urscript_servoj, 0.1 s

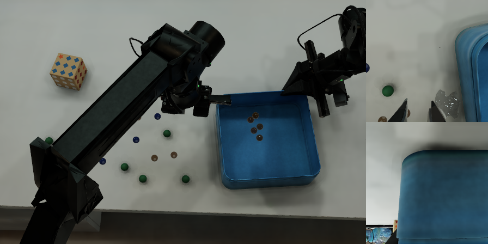R joints -1 137 118 -73 -41 84, 458 -193 56, -5 66 -75, -100 -7 1, 3. L joints -36 140 138 -81 0 -28, 398 10 82, 6 -8 -99, -16 -99 7, 21. Camera 26 0 872, 40 3 -91, 2 -100 -2
servoj([-0.0090, 2.3993, 2.0638, -1.2823, -0.7237, 1.4582]) # right
rq_move(247) # right
servoj([-0.6369, 2.4449, 2.4069, -1.4127, 0.0039, -0.4840]) # left
rq_move(196) # left

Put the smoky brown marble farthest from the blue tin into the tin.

rq_move(255) # right
servoj([-0.5759, 2.4187, 2.3204, -1.4024, 0.0026, -0.4145]) # left
rq_move(198) # left
